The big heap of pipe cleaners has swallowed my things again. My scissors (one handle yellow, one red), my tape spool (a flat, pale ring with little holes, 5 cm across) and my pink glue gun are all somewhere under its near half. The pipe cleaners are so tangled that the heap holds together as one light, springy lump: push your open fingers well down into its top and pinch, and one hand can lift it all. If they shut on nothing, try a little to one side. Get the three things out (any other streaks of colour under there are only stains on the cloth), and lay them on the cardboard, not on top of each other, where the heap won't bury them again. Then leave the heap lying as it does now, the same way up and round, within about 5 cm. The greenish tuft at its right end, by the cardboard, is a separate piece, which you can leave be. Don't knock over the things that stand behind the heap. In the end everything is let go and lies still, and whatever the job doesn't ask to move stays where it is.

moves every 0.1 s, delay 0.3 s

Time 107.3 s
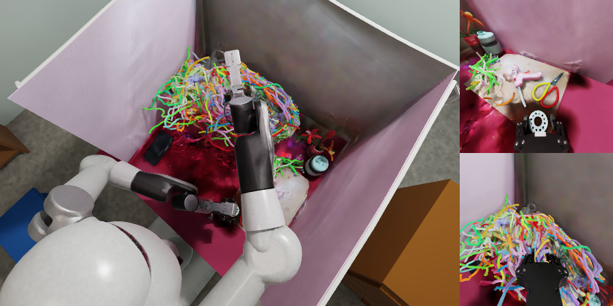C576 R508699354496574567598491515028e523652232 L509775256569571491487500401062e391727290

R490539491497500500490 L499488474501514504500
R493540493497500500490 L500492475502513503500
R494540495 L500493477501512503500e524486516
R497542495 L500496483501510503500e522484517
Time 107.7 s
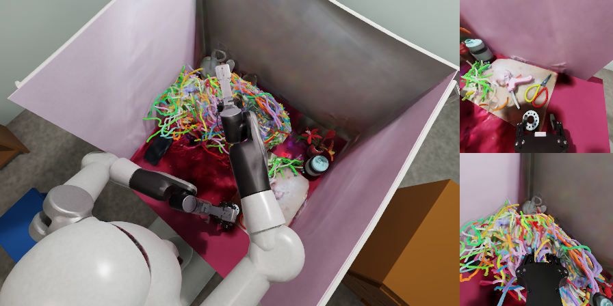C576 R502712351496575566598490517028e526658231 L507768249564575482473500404062e394725293

R499542496e501526502 L502496489503508501500
R500528497e500520501 L500498493501504501500
R497525497 L499499494500502501500
R499524498 L499500495500503501500e510489510
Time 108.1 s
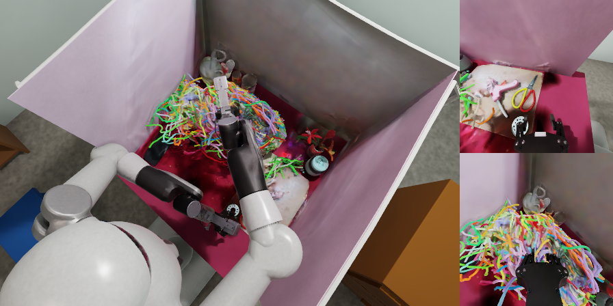C576 R501726350496576565598490517028e526664232 L507765240557577473458500409062e402720298

R499526496 L500500494500503501500e512485512
R499519497
R499516498 L500500499
R499515498 L500500498501501500500
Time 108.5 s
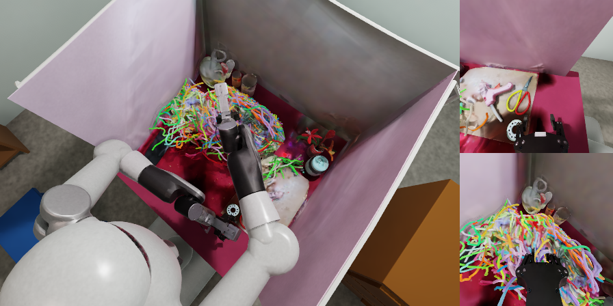C576 R501735350496576565598490517028e526671232 L506765237555578470454499411062e406718300

R499515497 L499500497e508489508
R499513497e499510500 L499500498500501501500e509486510
R499513498e499511500 L500500501
R498513498 L500501500
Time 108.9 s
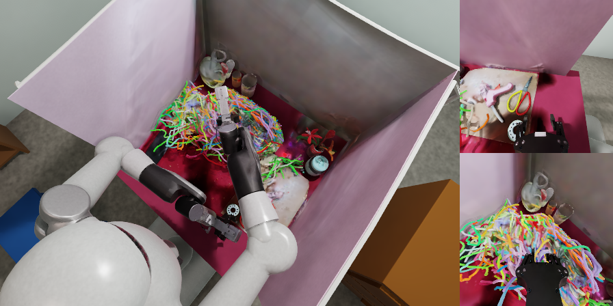C576 R501739350496576565598491517028e526674232 L506765237555578471453500412062e408716302

R499512497 L500501498500501500500
R498510498 Le506490507
R498508498 Le506490506
R498505498 L500500502
